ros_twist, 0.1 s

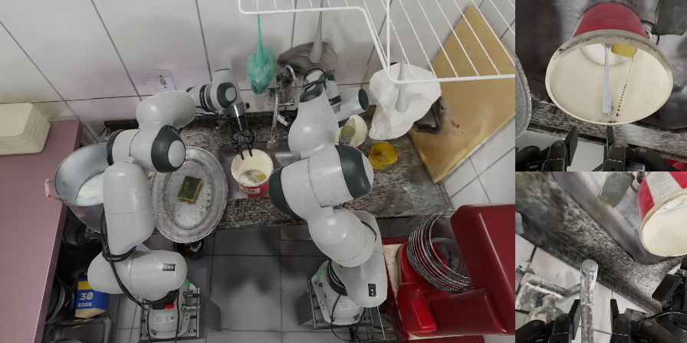R 598 -186 367, 43 54 -72, -79 62 0, 35. L 501 -1 249, -57 -19 -80, 36 -93 -3, 35. Camera -194 -17 1358, 48 -2 -87, -6 -100 -1

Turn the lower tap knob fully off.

finished: true
